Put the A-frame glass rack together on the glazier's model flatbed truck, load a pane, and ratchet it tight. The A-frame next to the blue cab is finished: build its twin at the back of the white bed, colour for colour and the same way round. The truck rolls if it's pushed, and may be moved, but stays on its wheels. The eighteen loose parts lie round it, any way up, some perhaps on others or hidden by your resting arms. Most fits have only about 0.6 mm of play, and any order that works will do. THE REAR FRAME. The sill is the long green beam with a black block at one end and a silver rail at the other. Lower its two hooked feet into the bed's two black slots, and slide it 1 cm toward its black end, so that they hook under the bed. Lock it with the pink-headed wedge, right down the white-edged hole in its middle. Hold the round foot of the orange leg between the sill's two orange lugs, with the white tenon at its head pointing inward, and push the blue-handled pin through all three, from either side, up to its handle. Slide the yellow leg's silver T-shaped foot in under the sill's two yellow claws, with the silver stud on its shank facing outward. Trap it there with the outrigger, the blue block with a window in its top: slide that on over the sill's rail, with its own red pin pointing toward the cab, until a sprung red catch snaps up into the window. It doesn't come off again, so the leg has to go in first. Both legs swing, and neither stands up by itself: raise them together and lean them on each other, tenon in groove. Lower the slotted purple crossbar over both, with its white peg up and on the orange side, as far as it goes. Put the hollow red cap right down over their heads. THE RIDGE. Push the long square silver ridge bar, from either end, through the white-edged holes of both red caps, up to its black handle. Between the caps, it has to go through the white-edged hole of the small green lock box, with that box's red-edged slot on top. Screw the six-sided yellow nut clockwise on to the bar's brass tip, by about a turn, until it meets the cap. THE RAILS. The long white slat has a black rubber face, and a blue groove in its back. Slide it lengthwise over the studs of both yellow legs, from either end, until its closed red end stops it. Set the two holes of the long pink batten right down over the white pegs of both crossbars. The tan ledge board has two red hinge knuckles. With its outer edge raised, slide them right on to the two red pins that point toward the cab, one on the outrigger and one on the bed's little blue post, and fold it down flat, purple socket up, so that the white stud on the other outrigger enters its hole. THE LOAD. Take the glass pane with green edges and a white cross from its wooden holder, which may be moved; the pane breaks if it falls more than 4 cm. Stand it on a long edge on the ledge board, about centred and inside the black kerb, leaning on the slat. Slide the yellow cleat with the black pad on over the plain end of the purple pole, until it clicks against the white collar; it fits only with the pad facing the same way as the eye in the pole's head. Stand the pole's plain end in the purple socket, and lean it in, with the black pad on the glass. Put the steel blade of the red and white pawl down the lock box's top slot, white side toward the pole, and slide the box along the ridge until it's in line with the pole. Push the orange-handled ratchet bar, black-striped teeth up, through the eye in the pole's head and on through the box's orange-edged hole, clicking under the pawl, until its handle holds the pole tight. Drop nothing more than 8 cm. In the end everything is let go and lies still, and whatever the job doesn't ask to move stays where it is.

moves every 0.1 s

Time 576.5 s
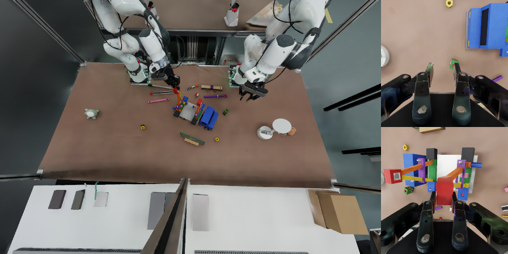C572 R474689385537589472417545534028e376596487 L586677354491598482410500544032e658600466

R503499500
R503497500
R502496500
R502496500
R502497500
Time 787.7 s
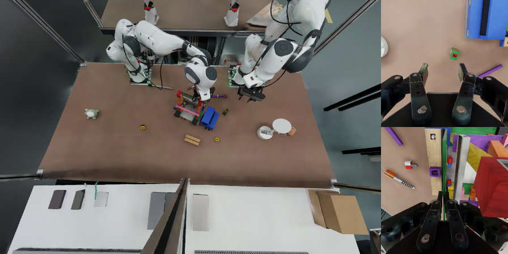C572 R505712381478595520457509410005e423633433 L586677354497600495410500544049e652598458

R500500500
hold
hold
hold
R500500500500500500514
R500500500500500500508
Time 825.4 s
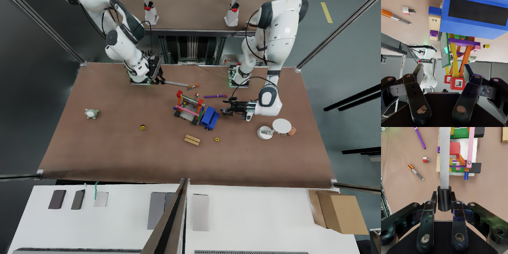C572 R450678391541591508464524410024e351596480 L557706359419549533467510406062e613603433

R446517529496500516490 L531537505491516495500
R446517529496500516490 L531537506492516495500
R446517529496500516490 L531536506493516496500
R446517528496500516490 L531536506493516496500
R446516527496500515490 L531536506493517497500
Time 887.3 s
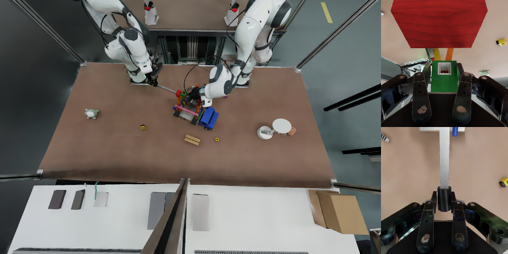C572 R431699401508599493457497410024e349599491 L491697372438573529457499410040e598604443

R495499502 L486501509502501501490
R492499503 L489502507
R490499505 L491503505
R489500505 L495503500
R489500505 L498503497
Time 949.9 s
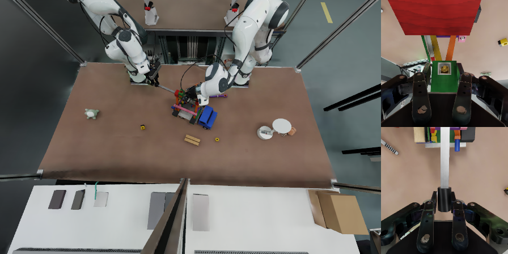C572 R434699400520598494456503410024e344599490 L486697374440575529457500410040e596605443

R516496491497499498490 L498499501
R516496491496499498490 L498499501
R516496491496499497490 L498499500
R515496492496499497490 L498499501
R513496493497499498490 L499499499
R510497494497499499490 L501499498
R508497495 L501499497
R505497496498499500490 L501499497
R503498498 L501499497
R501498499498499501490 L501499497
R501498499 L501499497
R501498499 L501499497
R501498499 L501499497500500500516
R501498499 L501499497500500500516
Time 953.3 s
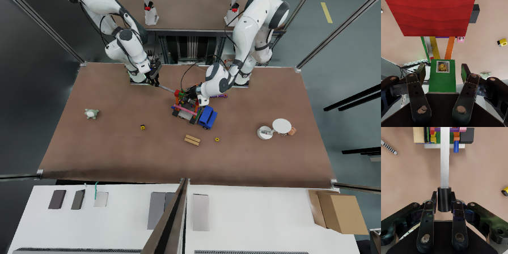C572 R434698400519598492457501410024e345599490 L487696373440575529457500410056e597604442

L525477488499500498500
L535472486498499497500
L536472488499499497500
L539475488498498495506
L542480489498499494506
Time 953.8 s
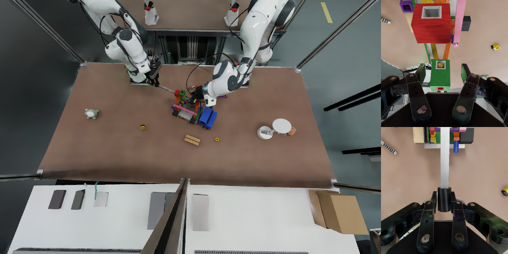C572 R434698400519598492457501410024e345599490 L498688366444579526456499410059e602602443

L544484488497499492506
L545487488497499492500
L546488487497499492500
L543489488497499493500
L530491494498498496500
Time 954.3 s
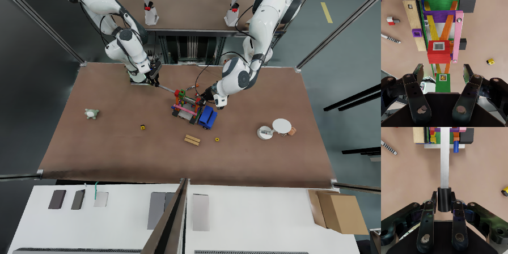C572 R434698400519598492457501410024e345599490 L515685359454586522456499410062e607600444

L516503500499498498500
L506514505
L502519508
L498520507
L494519505
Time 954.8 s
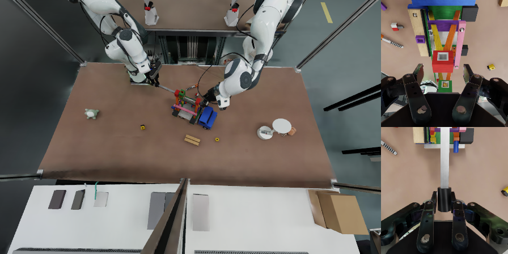C572 R434698400519598492457501410024e345599490 L518688359456587522456501410062e608600444

L491517505
L490516504
L490513503
L490512503
L490511503
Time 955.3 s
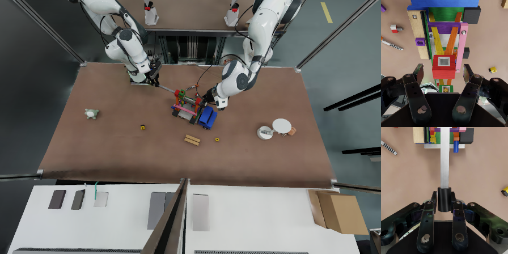C572 R434698399519598492457501410024e345599490 L517691360457587522456501410062e607600444

L489512503
L489512503
L490509502
L491507502499500503500
L492505501499500503500
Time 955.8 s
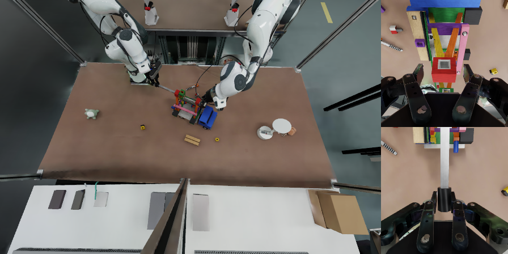C572 R434698399519598492457501410024e345599490 L516694361458588522456502410062e606601444

L492504501499500503500
L492503501499499503500
L492503501499499503500
L494504501499500503500
L497504501
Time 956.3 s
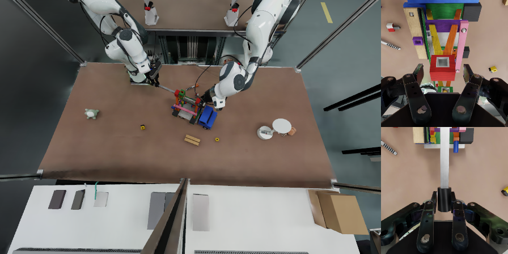C572 R434698399519598492457501410024e345599490 L514694361456587521456500410062e606601444

L500502500
hold
L501499499
hold
hold
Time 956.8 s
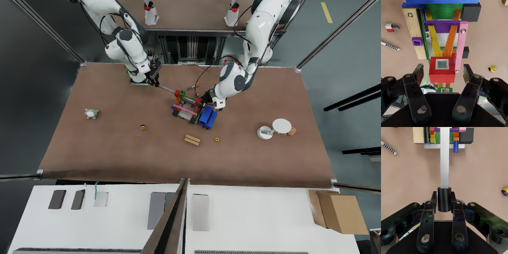C572 R434698399519598492457501410024e345599490 L514695361455587521456499410062e606601444

hold
hold
L500499501500500500460
L500499500500500500460
L500499500500500500460
L500499500500499500460
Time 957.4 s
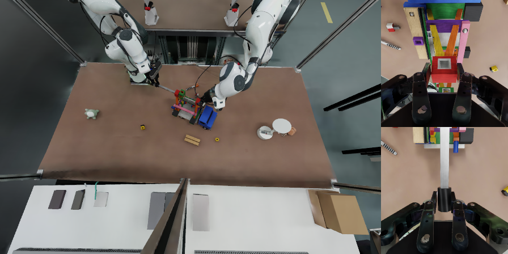C572 R434698399519598492456501410024e345599490 L514695362455587522456500410041e606601444

L500499498499499500460
L500499498499499500460
L500499498499499500460
L500499498
L500499498
L500499498
R501500500 L500499498
R503500499 L500499498
R505500498 L500499498
R507500497 L500499498
R511500495 L500499498
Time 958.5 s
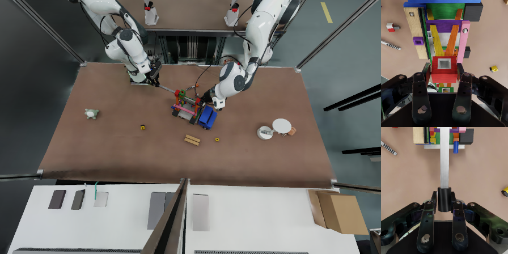C572 R435698399519598492457501410024e345599490 L514695362455587522456500410041e606601444

R516500493 L500499498
R519500491 L500499498
R521500491 L500499498
R522499490 L500499498
R522499490 L500499498
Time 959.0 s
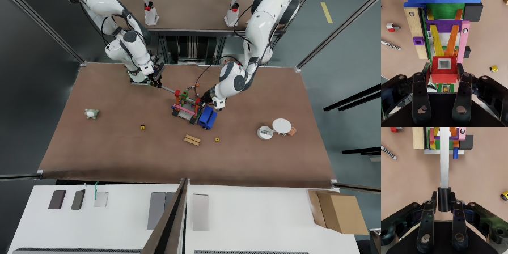C572 R439698397519598492457501410024e349597486 L514695362455587522456500410041e606601444

R522499490 L500499498
R523498491 L500499498
R523498490 L500499498
R526497489 L498499499
R525497490 L496499500
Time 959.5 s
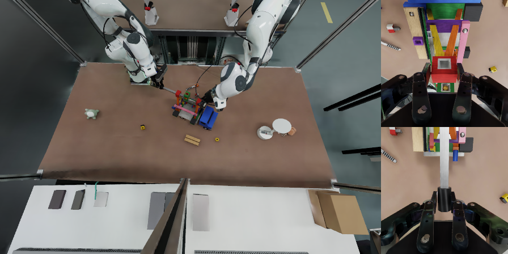C572 R443699395517598492457501410024e353596482 L516695361455587522456500410041e606601444

R526497490 L495499501
R526497490 L494499501
R526497490 L493499501
R525497491 L493499502
R524497491500500497490 L493499502
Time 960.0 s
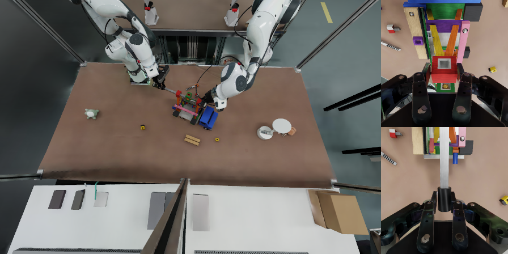C572 R446699393517598493457501410024e356595479 L516695361455587522457500410041e606601444

R524497491499500497490 L493499502
R524497491499500497490 L493499502
R524497491499500497490 L493499502
R523497492499500497490 L493499502
R521497493499500497490 L493499502
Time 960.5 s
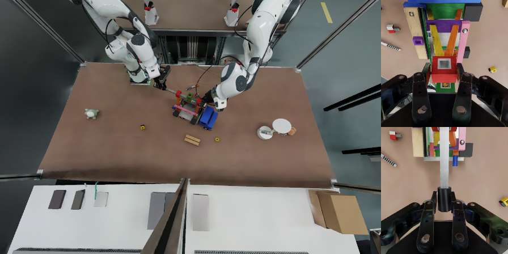C572 R448699392516598493457501410024e357595478 L516695361455587522457500410041e606601444

R519497493499500497490 L493499502
R518497494499500496490 L493499502
R516497495499500497490 L493499502
R515497495500500497490 L493499502
R515497496500500497490 L493499502
R515497496500500497490 L493499502
R514497496500500497490 L493499502
R514497496500500497490 L493499502
R514497496500500497490 L493499502
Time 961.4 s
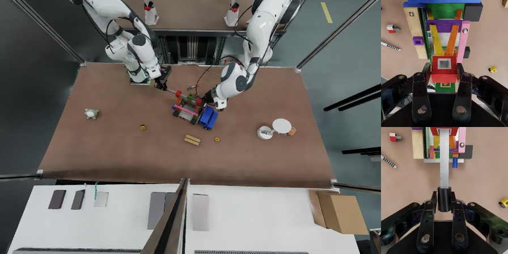C572 R449699392516598493457500410024e358595477 L516695361455587522457500410041e606601444

R514497496500500497490 L493499502
R513497496500500497490 L493499502
R513497496500500497490 L493499502
R518495494502500495490 L493499502
R522492493505500494490 L493499502
R523493492505500494490 L493499502
R521494492504500495490 L493499502
R516495494500499497490 L493499502
R512496496497499499490 L493499502
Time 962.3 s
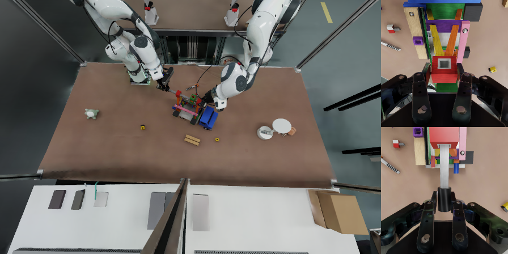C572 R454699390518598494456503410024e362595473 L516695361455587522457500410041e606601444

R509496497495499500490 L493499502
R508495497492499501490 L493499502
R508494498494499501490 L493499502
R506494498496499500490 L493499502
R505494499500499498490 L493499502
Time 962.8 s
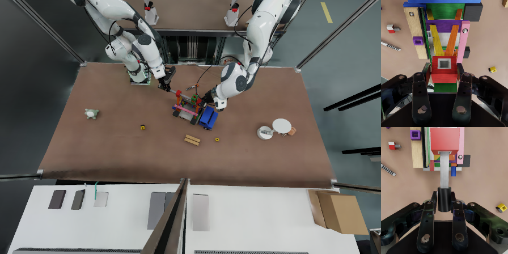C572 R456698389516598489456497410024e363595473 L516695361455587522457500410041e606601444

R505494498504499497490 L493499502
R506494498506499495490 L493499502
R507494498509499494490 L493499502
R507495498508498495490 L493499502
R507495498506498496490 L493499502
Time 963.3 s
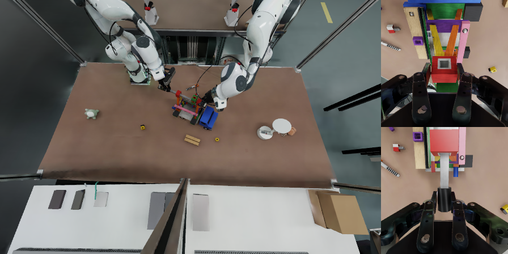C572 R457698389519598493455503411024e363595472 L516695361455587522457500410041e606601444

R508496498501498498490 L493499502
R508496497498498499490 L493499502
R509496497495498501490 L493499502
R509496497492499502490 L493499502
R509495497494499501490 L493499502
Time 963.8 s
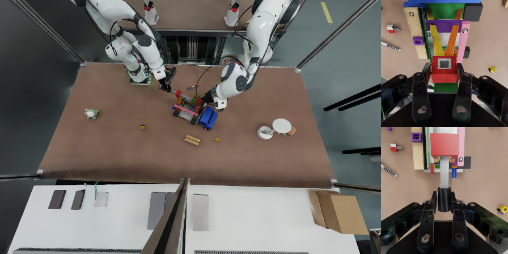C572 R458698388517598490456498410024e364595472 L516695361455587521457500410041e606601444

R508494498496499500490 L493499502
R508495497501499497490 L493499502
R509495497504500496490 L493499502
R509495497504500496490 L493499502
R509495497503499496490 L493499502
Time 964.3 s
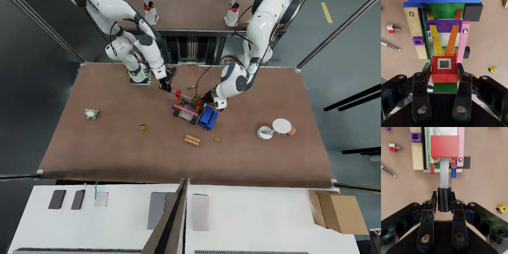C572 R458698388516598490456498410024e364595472 L516695361455587521457500410041e606601444

R509495497503499496490 L493499502
R509495497503499496490 L493499502
R509495497503499496490 L493499502
R509495497503499496490 L493499502
R509495497502499497490 L493499502
R509495497502499497490 L493499502
R509495497502499497490 L493499502
R509495497502499497490 L493499502
R510495497505499495490 L493499502
R511494496508499494490 L493499502
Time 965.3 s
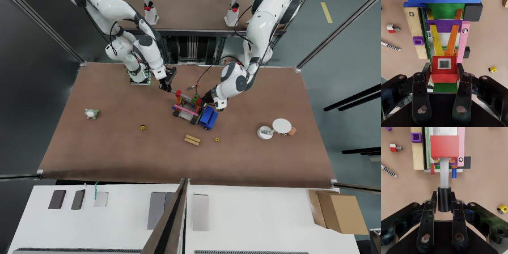C572 R458698388517598491456500410024e364595472 L516695361455587521457500410041e606601444

R512495496507499494490 L493499502
R513495495505499495490 L493499502
R514496495501499497490 L493499502
R515496495498499499490 L493499502
R516496494495499500490 L493499502
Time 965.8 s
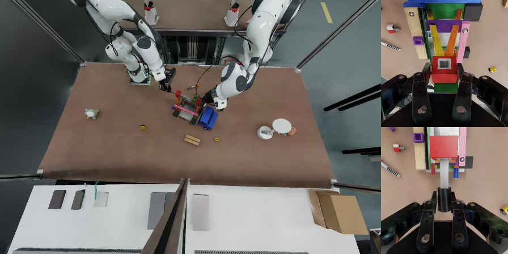C572 R458698388518598494456502410024e365595471 L516695361455587521457500410041e606601444

R517495494492499501490 L493499502
R519494494493499500490 L493499502
R520494493495499498490 L493499502
R520494492499499496490 L492499502
R521493492502499494490 L492499502
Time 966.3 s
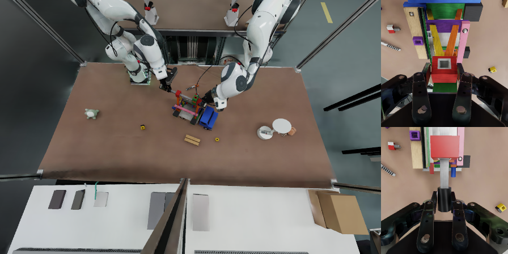C572 R458698388514599490456497410024e365595471 L516695361455587521457500410041e606601444

R522494491505499493490 L492499502
R523494491508499491490 L492499502
R524495490506499492490 L492499502
R525495489504499493490 L492499502
R526495489499499495490 L492499502
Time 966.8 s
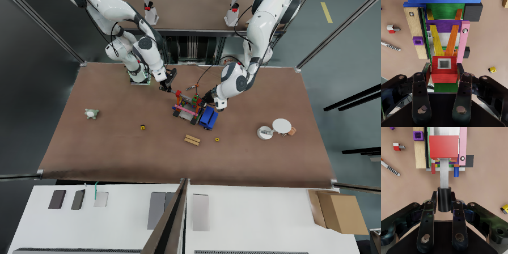C572 R458698388516599496456503410024e366595470 L516695360455587521457500410041e607600444

R527496489496499496490 L492499502
R527495489493499498490 L491499503
R528495489491499499490 L490498503
R529494489492499498490 L490498503
R530494489494499496490 L490499503
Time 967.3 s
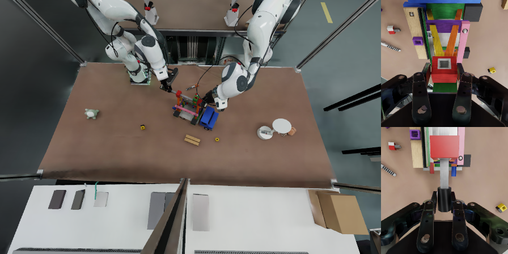C572 R459698387513599491456498410024e366595470 L517695360455587521457500410041e607600444

R529494488498499494490 L489498504
R530495488501499493490 L488498504
R530495488501499493490 L488498504
R530495488501499493490 L488498504
R529495489501499493490 L487498505
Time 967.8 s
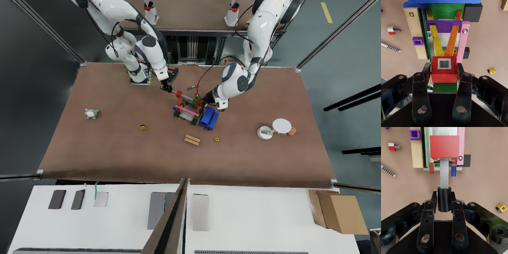C572 R459698387513599491456498410024e367595470 L518695360455587521457500410041e607600444

R528495489501499493490 L486498505
R527495489501499493490 L486498505
R527495489501499493490 L486498505
R527495489501499493490 L486498505
R527495489500499493490 L486498505
R527495489500499493490 L486498505
R527495489500499493490 L486498505
R522495491500499493490 L489499504
R517496493500499493490 L492499502
R513497494500498493490 L494499501
R510497496500498493490 L496499500
R507497497500498493490 L497500499499500500490
R508497497500498493490 L497500499
